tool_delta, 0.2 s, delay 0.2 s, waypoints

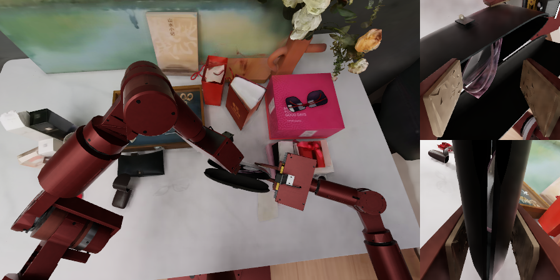R 141 555 97, -91 23 33, 23 -37 90, 25. L 45 462 94, 50 83 -26, 62 -55 -55, 42. Camera 683, 0 95 33, 100 0 0

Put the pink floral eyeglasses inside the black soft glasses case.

R500496499502499506489 L495491489501501499501
